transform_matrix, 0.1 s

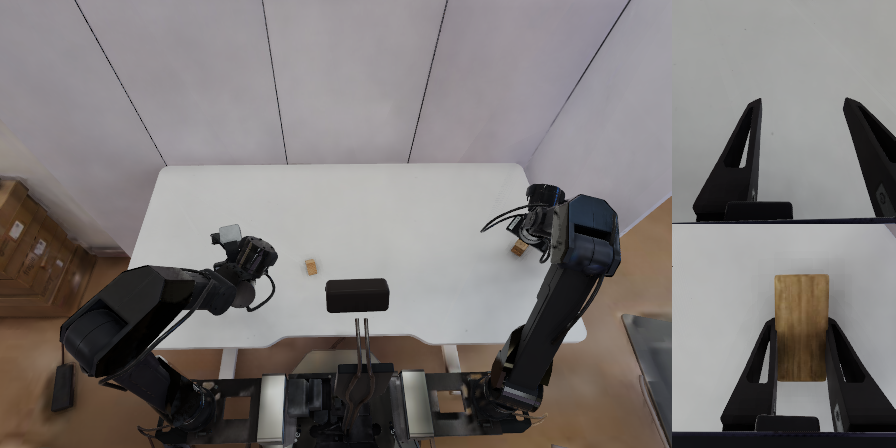R 386 -512 56, 36 -36 -86, -71 -70 -1, 29. L 298 232 143, 74 19 -65, 24 -97 -1, 53. Camera -133 28 919, 56 -2 -83, -3 -100 0
right matrix: 0.603 -0.709 0.364 0.386 -0.612 -0.705 -0.359 -0.512 0.511 -0.006 -0.859 0.056; gripper: 0.029
left matrix: 0.629 0.245 0.738 0.298 0.152 -0.970 0.191 0.232 0.762 -0.008 -0.647 0.143; gripper: 0.053

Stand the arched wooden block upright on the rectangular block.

right matrix: 0.607 -0.711 0.355 0.384 -0.616 -0.704 -0.355 -0.513 0.502 -0.003 -0.865 0.046; gripper: 0.000
left matrix: 0.629 0.245 0.738 0.298 0.152 -0.969 0.192 0.232 0.762 -0.009 -0.647 0.143
